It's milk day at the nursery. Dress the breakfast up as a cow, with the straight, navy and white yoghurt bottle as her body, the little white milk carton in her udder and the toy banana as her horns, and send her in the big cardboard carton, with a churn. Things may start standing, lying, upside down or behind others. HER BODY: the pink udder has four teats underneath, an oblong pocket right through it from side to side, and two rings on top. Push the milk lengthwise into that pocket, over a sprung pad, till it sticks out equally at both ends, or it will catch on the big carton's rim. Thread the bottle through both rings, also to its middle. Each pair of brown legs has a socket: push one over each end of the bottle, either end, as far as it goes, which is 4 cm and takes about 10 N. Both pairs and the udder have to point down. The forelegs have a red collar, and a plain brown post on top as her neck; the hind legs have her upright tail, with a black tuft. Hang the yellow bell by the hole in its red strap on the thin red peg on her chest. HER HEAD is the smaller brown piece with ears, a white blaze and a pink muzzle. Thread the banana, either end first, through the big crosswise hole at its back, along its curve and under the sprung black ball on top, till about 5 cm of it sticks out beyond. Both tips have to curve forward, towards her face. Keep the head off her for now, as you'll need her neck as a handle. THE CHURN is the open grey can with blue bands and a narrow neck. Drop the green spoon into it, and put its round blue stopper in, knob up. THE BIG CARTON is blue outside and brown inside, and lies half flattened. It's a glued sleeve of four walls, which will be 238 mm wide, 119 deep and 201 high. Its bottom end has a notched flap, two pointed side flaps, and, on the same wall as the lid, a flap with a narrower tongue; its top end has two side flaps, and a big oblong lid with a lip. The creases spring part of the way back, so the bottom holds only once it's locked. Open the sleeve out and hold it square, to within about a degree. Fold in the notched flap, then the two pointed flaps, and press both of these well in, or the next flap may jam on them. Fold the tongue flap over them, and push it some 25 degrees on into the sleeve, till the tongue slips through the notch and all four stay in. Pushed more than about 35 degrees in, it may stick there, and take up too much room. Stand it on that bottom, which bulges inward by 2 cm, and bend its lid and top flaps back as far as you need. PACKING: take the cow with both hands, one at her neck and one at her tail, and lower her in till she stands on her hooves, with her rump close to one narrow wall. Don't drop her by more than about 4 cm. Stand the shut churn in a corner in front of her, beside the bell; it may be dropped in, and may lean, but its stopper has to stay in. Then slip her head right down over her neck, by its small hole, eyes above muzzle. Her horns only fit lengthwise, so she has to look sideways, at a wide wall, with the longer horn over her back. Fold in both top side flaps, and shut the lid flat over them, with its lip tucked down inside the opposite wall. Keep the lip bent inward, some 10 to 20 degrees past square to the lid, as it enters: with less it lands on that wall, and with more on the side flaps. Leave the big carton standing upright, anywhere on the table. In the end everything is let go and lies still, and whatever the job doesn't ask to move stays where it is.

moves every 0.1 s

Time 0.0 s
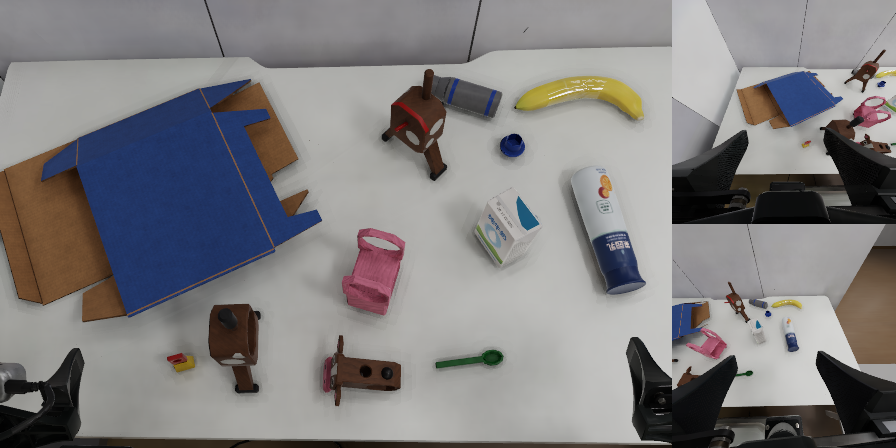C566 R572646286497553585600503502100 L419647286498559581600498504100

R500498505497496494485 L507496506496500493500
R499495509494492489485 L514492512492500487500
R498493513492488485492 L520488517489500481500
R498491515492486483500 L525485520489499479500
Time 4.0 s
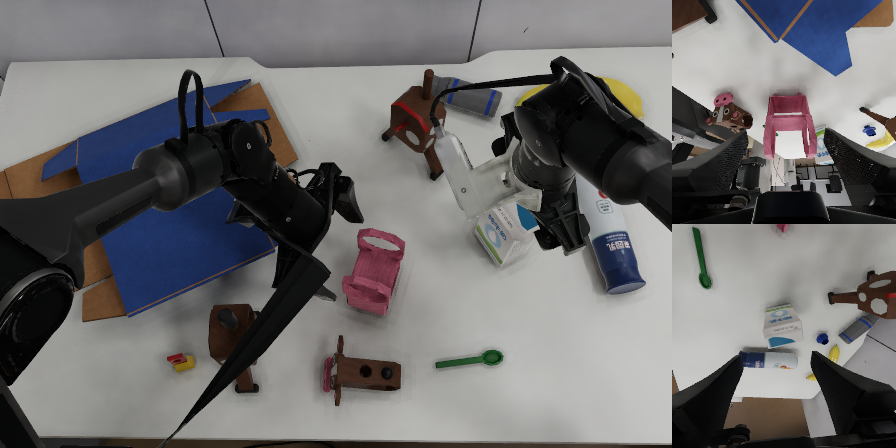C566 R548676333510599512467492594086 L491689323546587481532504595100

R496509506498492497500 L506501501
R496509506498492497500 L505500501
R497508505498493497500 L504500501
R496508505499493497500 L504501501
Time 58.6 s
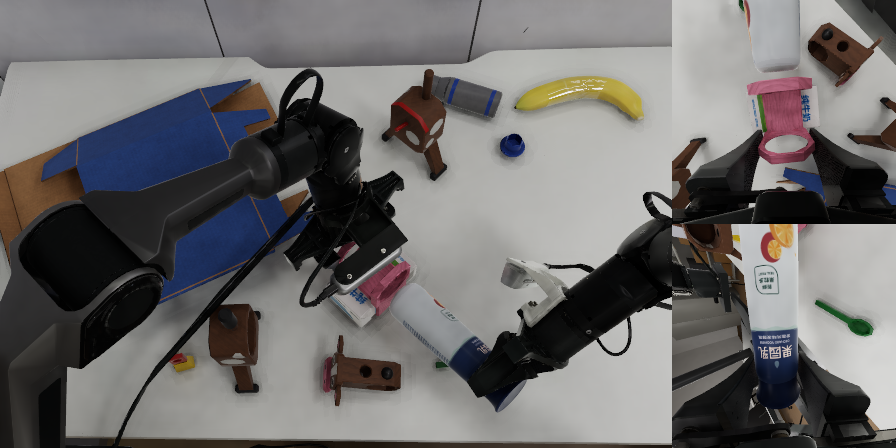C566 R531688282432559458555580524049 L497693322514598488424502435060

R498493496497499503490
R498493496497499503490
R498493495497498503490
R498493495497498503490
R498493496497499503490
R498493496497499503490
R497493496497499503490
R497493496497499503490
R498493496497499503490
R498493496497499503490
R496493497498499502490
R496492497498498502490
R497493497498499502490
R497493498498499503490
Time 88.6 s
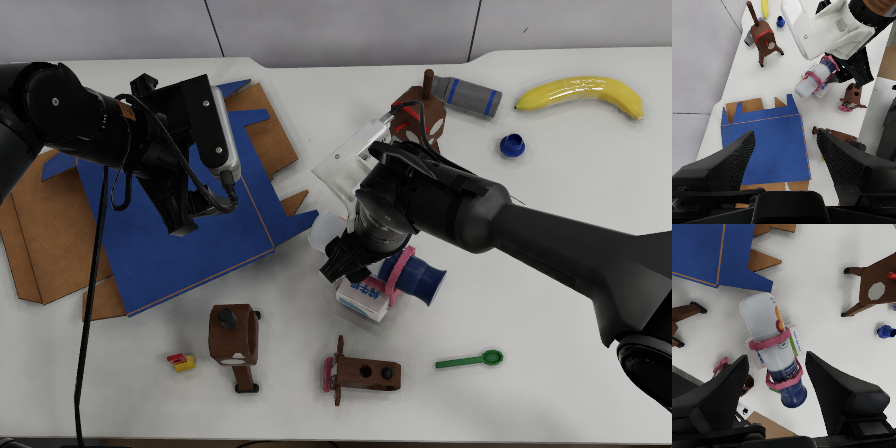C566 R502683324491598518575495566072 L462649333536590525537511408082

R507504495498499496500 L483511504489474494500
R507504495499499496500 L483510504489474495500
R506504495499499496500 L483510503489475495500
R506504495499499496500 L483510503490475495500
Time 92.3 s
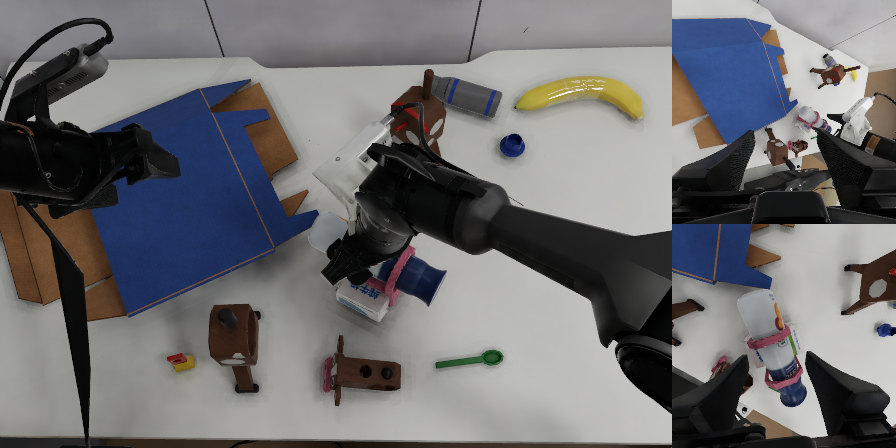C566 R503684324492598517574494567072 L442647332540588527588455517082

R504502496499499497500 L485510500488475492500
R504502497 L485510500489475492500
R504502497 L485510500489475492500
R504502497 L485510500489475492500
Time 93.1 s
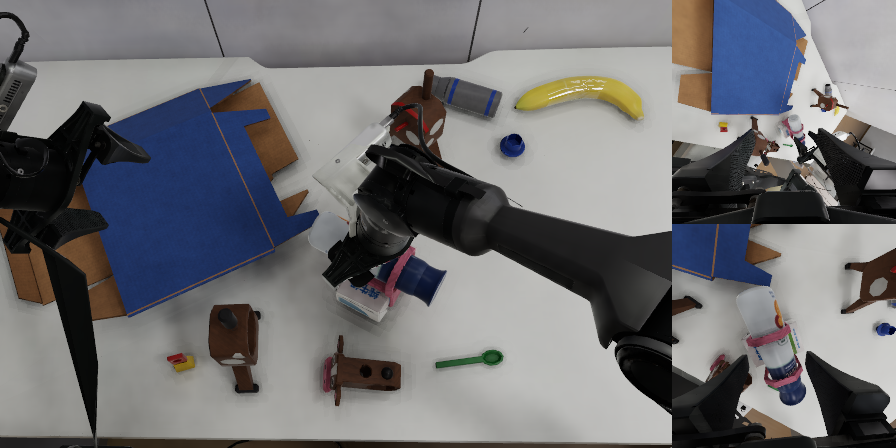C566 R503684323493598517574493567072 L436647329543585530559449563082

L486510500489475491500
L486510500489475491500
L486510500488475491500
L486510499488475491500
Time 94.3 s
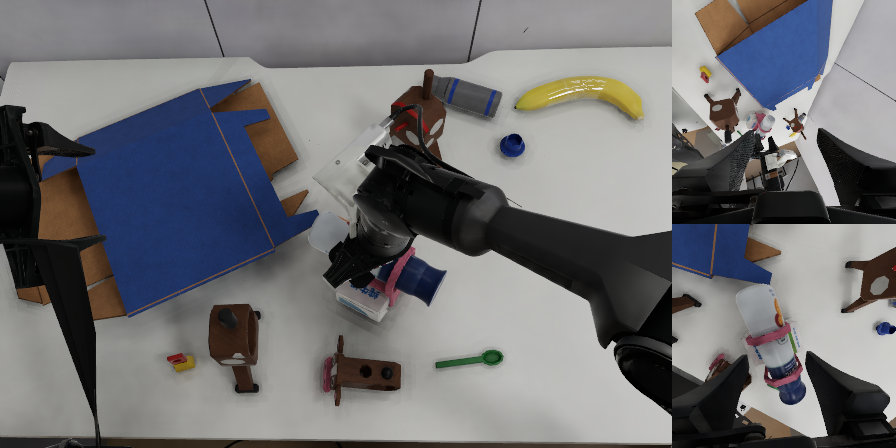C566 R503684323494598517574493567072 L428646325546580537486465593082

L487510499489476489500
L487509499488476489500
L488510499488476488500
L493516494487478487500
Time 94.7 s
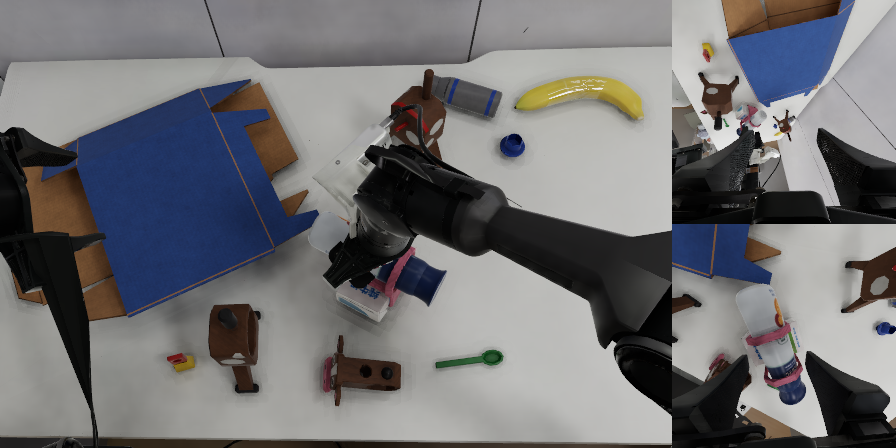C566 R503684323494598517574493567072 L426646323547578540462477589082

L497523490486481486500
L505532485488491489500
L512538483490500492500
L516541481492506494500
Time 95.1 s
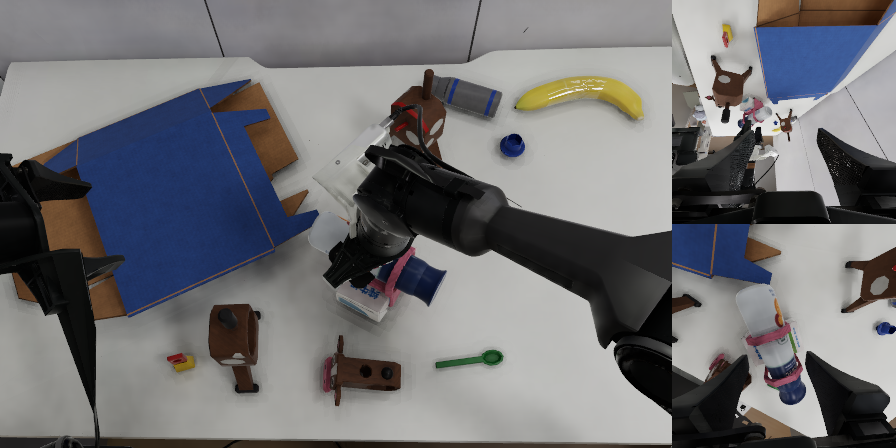C566 R503684323494598517574493567072 L430652318553576537453490588082

L509532488494505497500
L510533489495507497500
L512536488496509498500
L516542485495511497500
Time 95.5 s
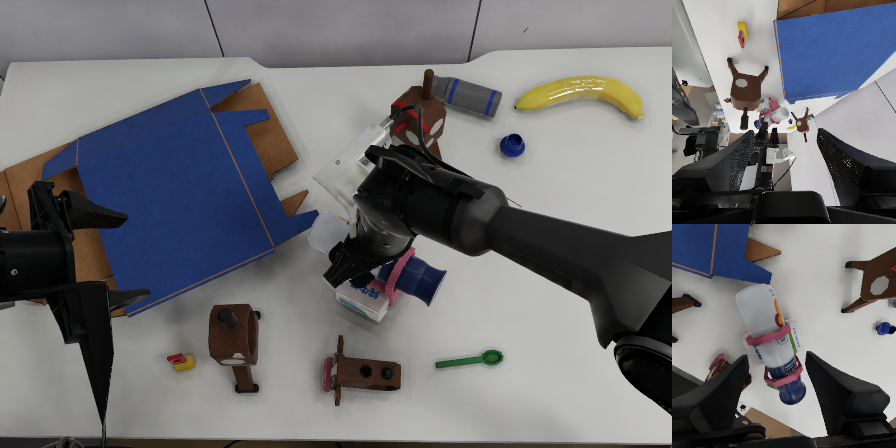C566 R503684323494598517574493567072 L437661311562574526466496594082

L517544483495512497500
L516545483495512498500
L513539486495509499500
L512537487495509499500
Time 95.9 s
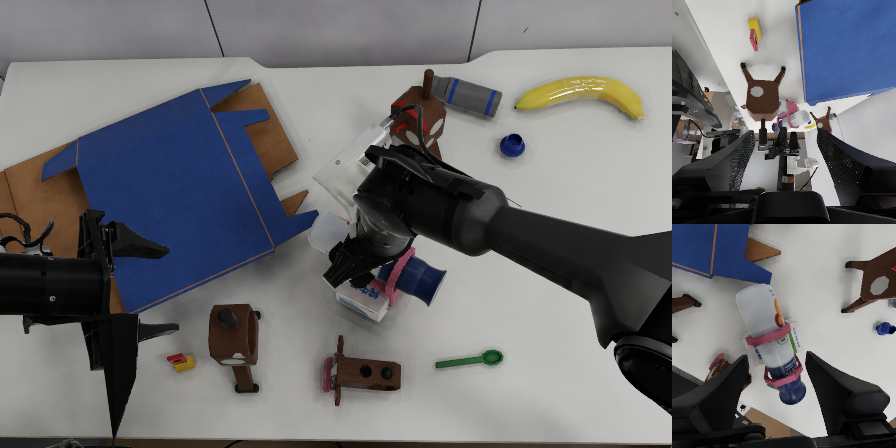C566 R503684323494598517574493567072 L444671306568572514481498598082

L510535488495508499500
L506529491496505500500
L505527491496504501500
L504526491495503501500
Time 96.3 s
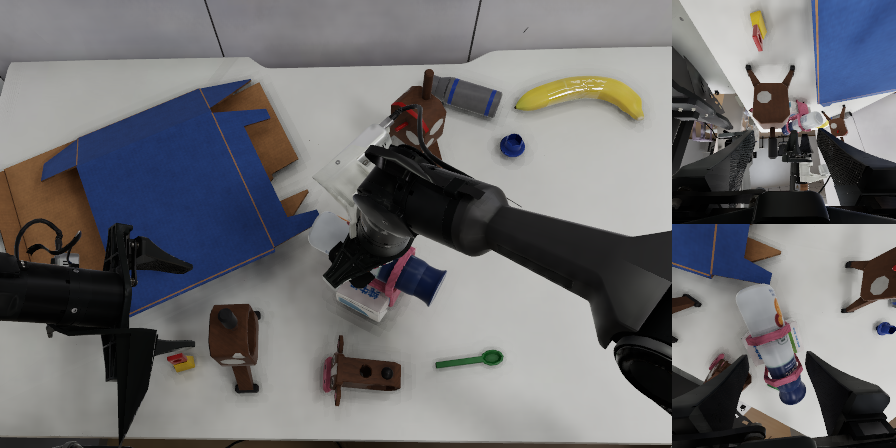C566 R503684323494598517574493567072 L449676303571570508491499600082

L504526490495503501500
L501521493495502501500
L500520493495501501500
L499519493495501502500
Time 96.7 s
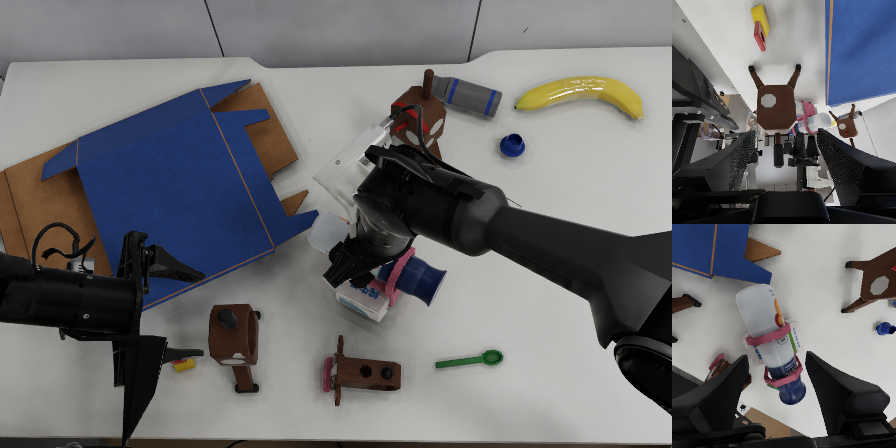C566 R503684323494598517574493567072 L451679301572569504495499600082

L500520493495501502500
L500520492495501502500
L500520492495501502500
L500520492495501502500
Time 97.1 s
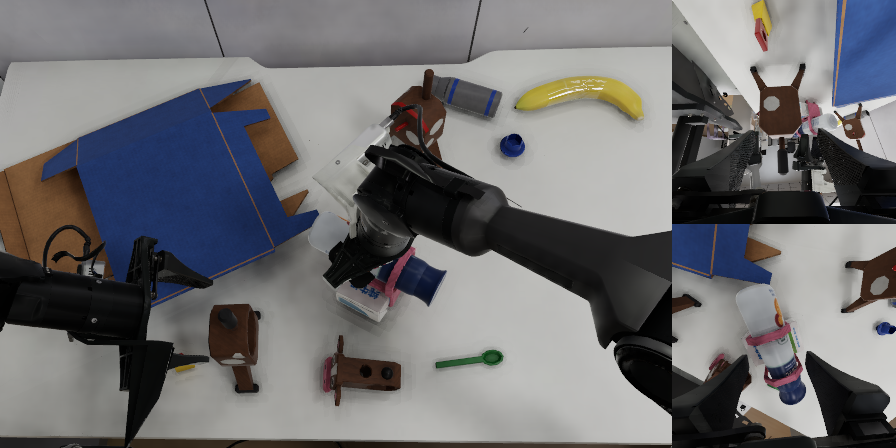C566 R503684323494598517574493567072 L452681300573568501499500600082

L498518493495500502500
L496516494495499502500
L495515495495498503500
L495514495495498503500
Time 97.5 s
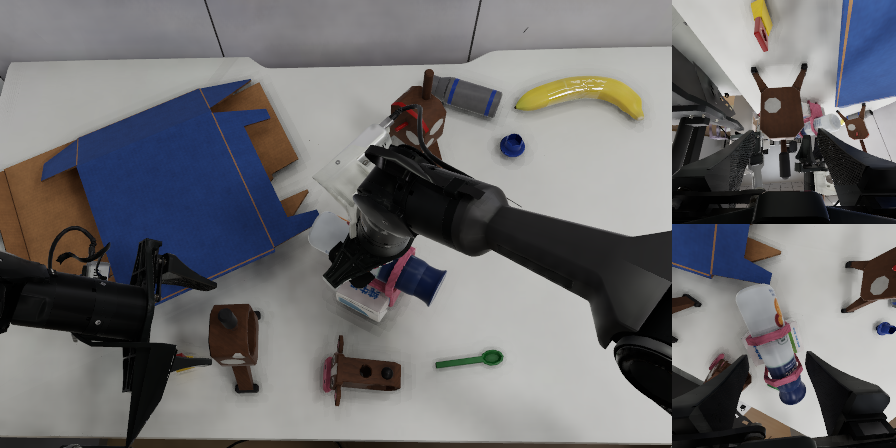C566 R503684323494598517574493567072 L453682300573568500500499600082

L495514495495498503500
L495513495494498502500
L495513495494498502500
L495513495495498503500
L495513495495498503500
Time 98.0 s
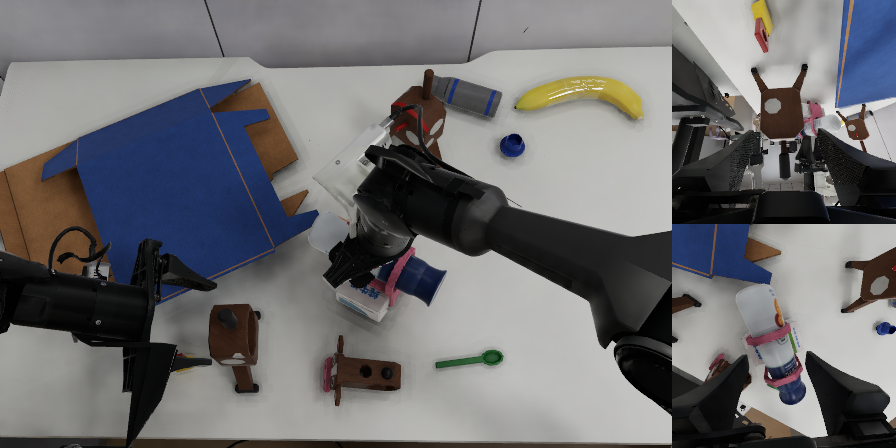C566 R503684323494598517574493567072 L453682300573568500500500600082

L495513495495498503500
L495513495495498502500
L495513495495498502500
L495513495495498503500
L496510496496498502500
L497507497497499501500
L498505498
L499503499499500501500
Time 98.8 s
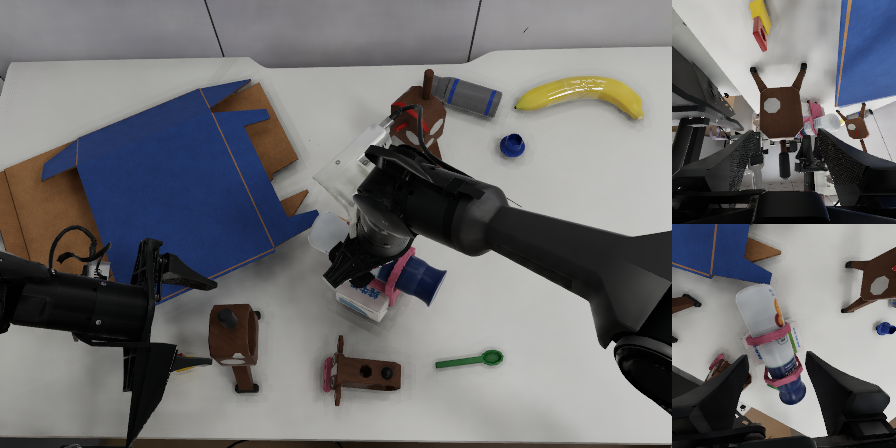C566 R503684323494598517574493567072 L453682300573568500501499600082

L499502499
L499501500499500500500
L499501500499500500500
L499502500
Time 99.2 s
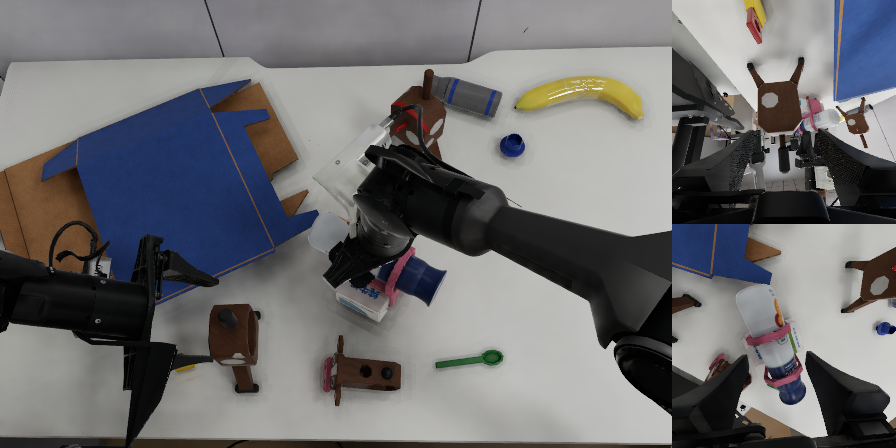C566 R503684323494598517574493567072 L454680301574567501502496600082

L498503500499499500500
L498504500
L498504500498499501500
L497505499498499501500
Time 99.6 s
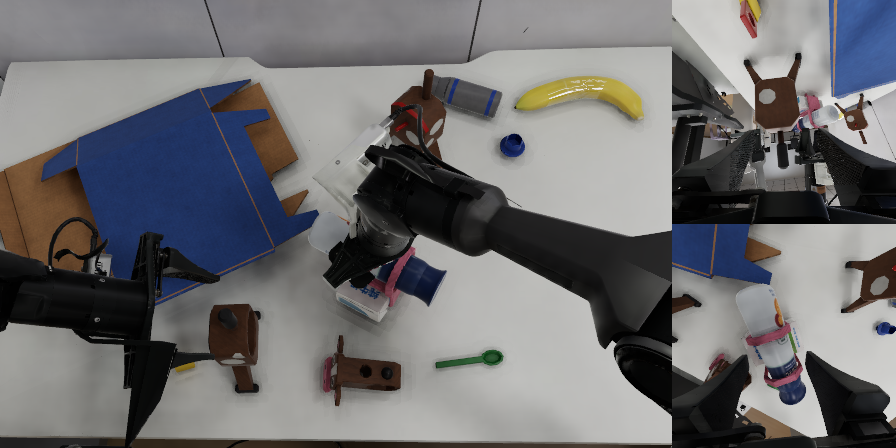C566 R503684323494598517574493567072 L455679301575566502502494600082

L497506499
L497506499
L497507499497499501500
L497507499497499501500
L496507499497499501500
L496508499497499502500
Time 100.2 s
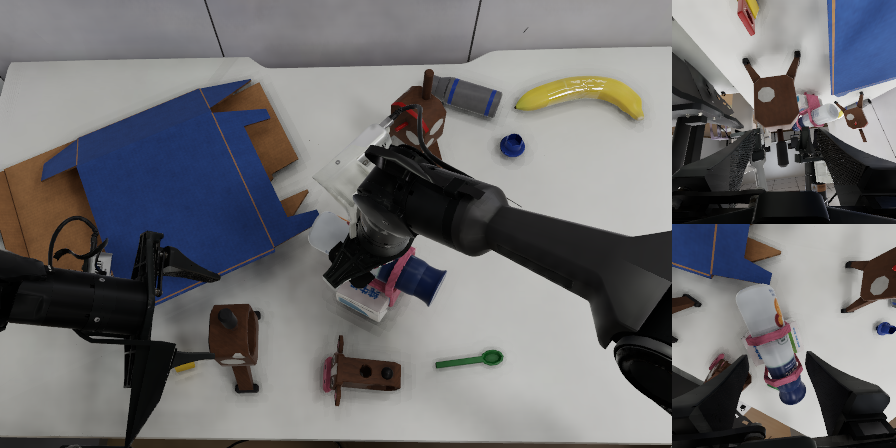C566 R503684323494598517574493567072 L455678301575566503502493600082

L496508499497499502500
L496508499497499502500
L496508499497499502500
L496508499497499502500
L496508499497499502500
L496507499497499502500
L496507499497499502500
L497506499
L497505500
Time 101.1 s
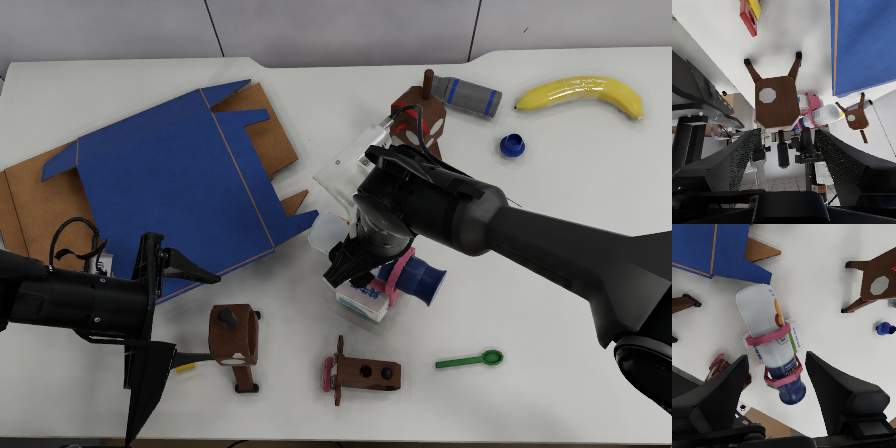C566 R503684323494598517574493567072 L455679301575566502503494600082

L497505500
L497505500
L497505500
L497505500
L497505500
L497504500
L498502500
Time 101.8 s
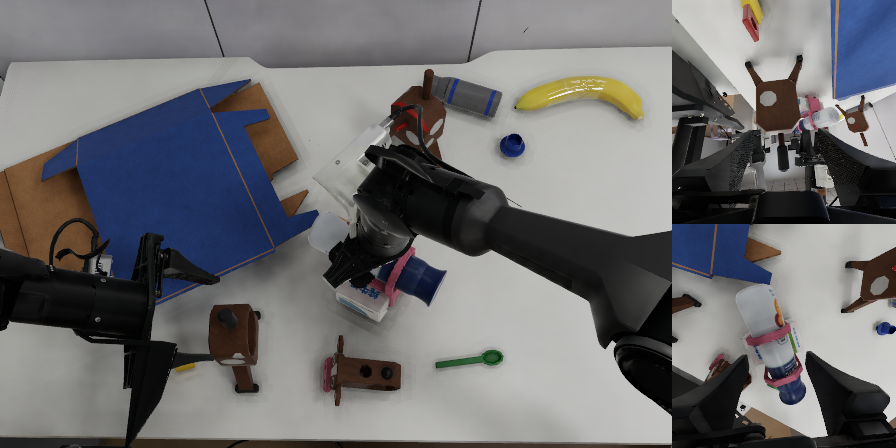C566 R503684323494598517574493567072 L454680301574567501502495600082

hold
hold
hold
R501499500499495500500 L498505498498499501500
R502499500498491501500 L497509496496498501500
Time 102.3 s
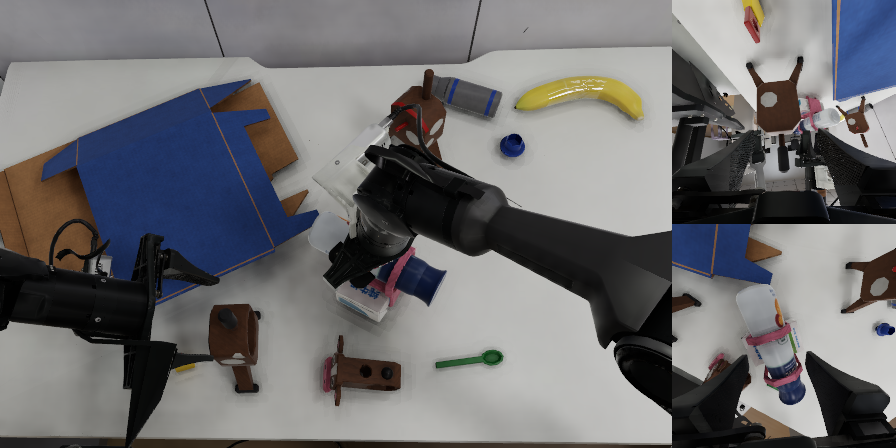C566 R503684323494598516572493569072 L454680301574567501502496600082

R502499500498490501500 L497511495496498502500
R501498499498491501500 L497511494496498502500
R501497499498492501500 L497510493495499502500
R502497499498493501500 L497510493495499501500
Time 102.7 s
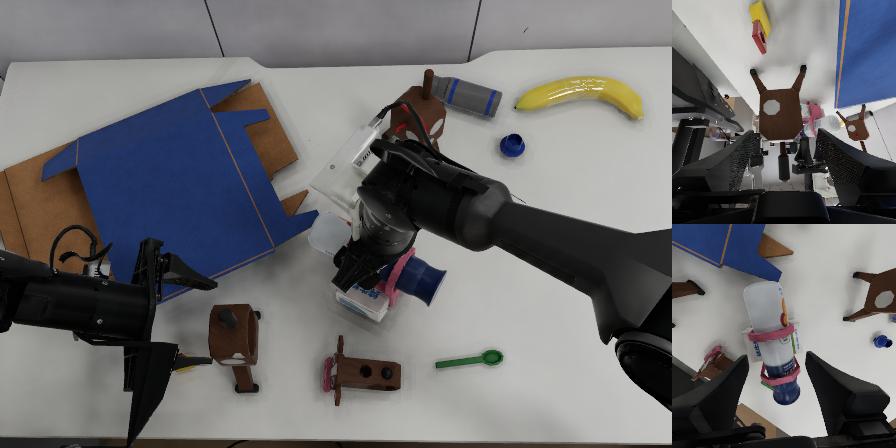C566 R504684323492599514563494577072 L453683300572569500501500600082

R502497500498493501500 L497510493495499501500
R501497500498495501500 L498508494496499501500
R501496500498491501500 L499505495
R502496499497488502500 L500503495
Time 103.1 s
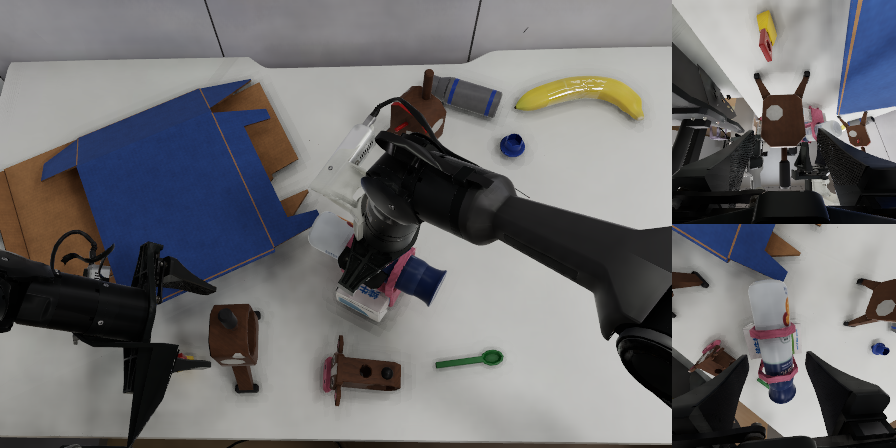C566 R504684323491599512558495582072 L452685299572570498500502600082

R501497499497490502500 L500502495
R501497499498495501500 L500502495
R500497500 L500502495
L500502496
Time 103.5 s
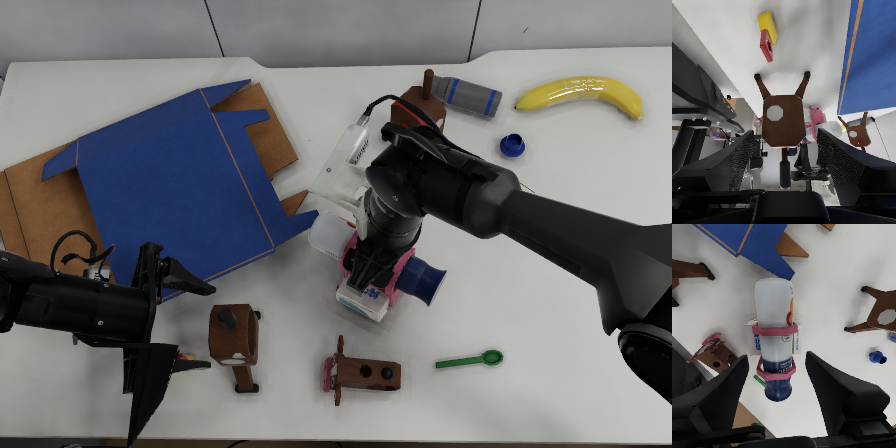C566 R504683323490599509550497587072 L452685299572570498500503600082

L501502496
L501502496
L500501497
L500501497
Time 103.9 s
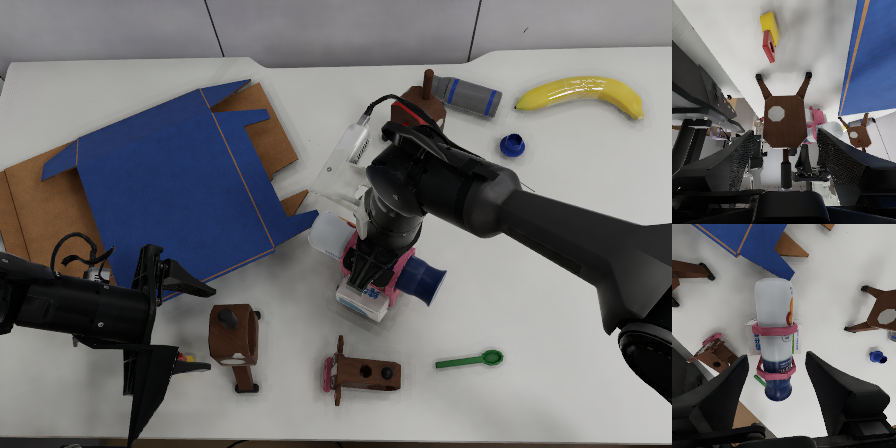C566 R504683323490599509550498586072 L452685299572570498500503600082

L501501498
L501501498
L500501498
L500501498
L501501498
L501501498
L500501498
L500501498
R499506500 L505505498
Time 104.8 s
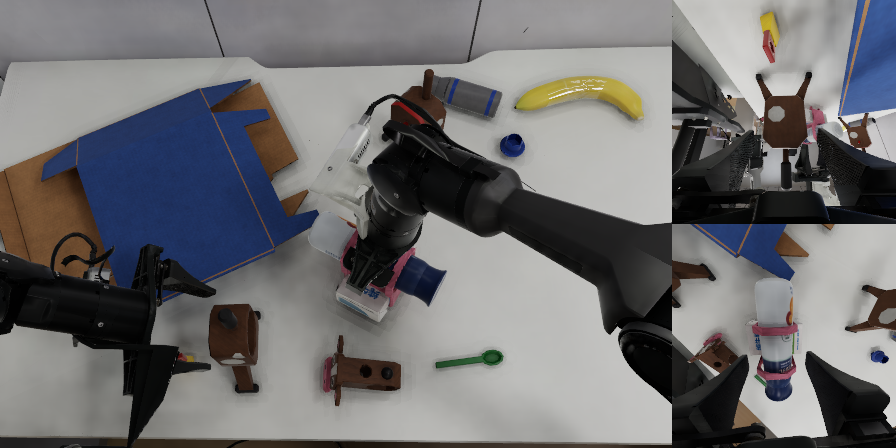C566 R504683323489599508551498586072 L452685299572570498500503600082

R497513500 L509509498
R497518500 L512512499
R496522500 L514512500
R497521500 L513511501
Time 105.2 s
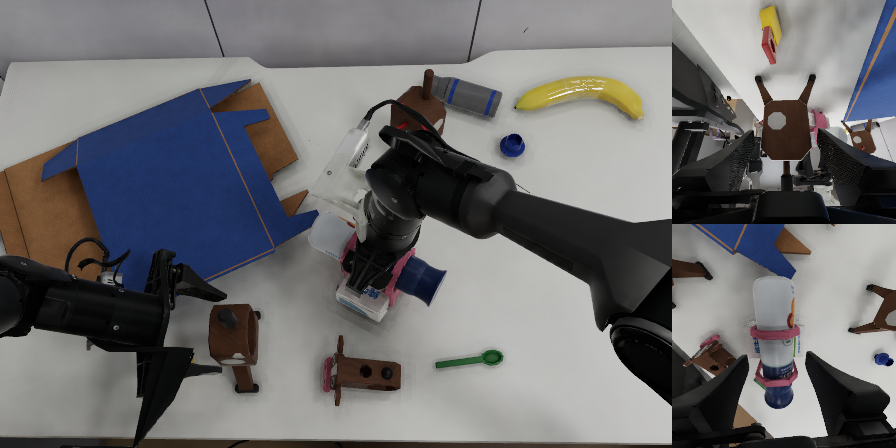C566 R504686323490599508551498586072 L455689299571570497499505600082

R497519500 L512509501
R497517500 L510508500501499499500
R498517501 L509507500
R498516501 L508506499
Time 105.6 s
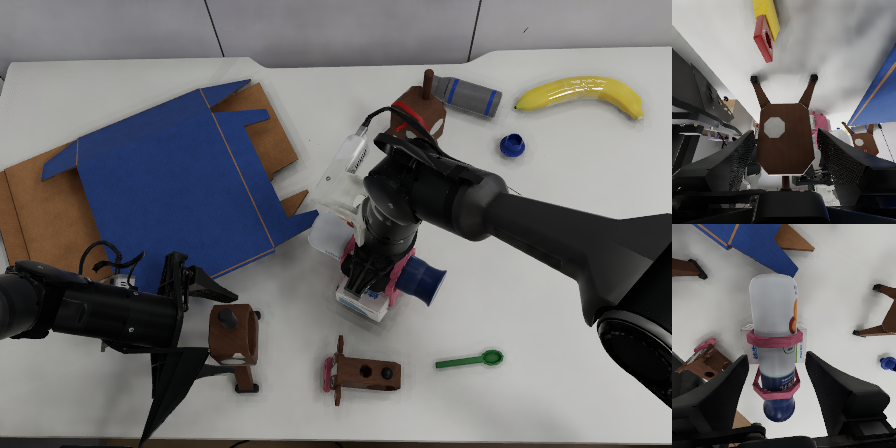C566 R503690323490599508551498586072 L458692299571570498499504600082

R498516500 L508505499
R499512499500500500460 L507505499
R499509499500501500460 L507506499
R500507499500501500460 L505504499500500500460
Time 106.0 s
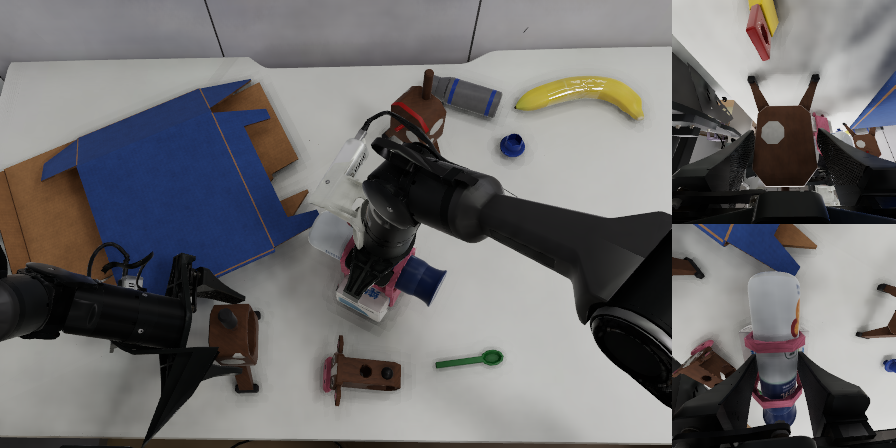C566 R503692323489599508551498586049 L459693299571570498499504600082

R500507500500501500460 L504502498500500500460
R500507500501500500460 L503500498500500499460
R500507499501500500460 L502500498500500499460
R499507499 L502500498500500499460
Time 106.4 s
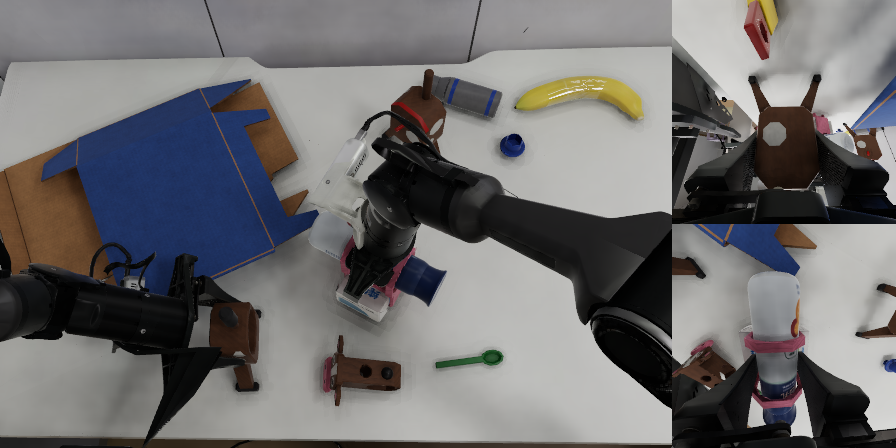C566 R503692323489599508551498586049 L460694299571570498499504600062

R500507500 L502500498500500499460
R500507499 L502500498
R500507499 L502500498
R499507500 L502500498
R500507500 L502500498
R500507500 L501500498
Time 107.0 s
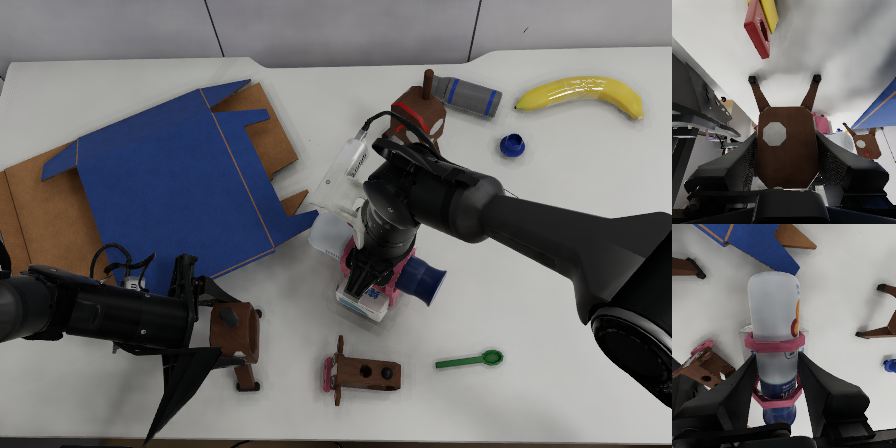C566 R503692323489599508551498586049 L460694299572570499498504600062

R500507500 L501501499
R499507499
R499507499
R500507500
R500507500
R499507499
R500507499
R500507499
R500500500 L501488498
R501494500 L501477498
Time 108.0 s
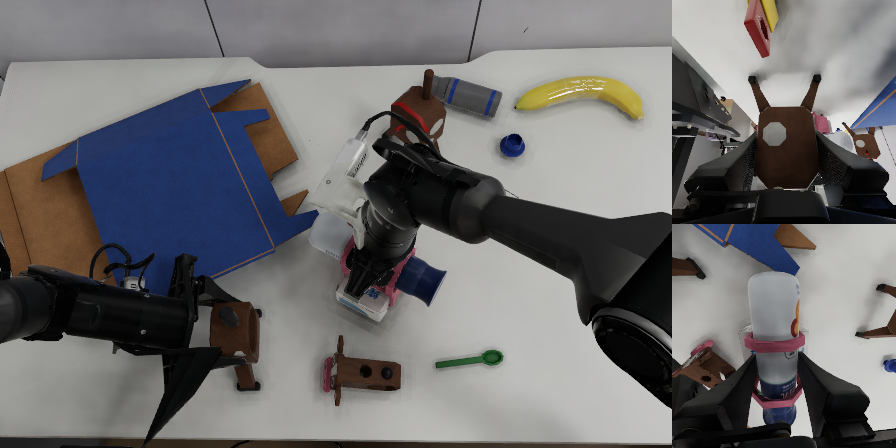C566 R503692323489599509551498586049 L460694299572570499498503600062

R501495500 L510467503500502501490
R501495500 L519461508500504501490
R500495500 L518468509500504500490
R500495500 L511479505
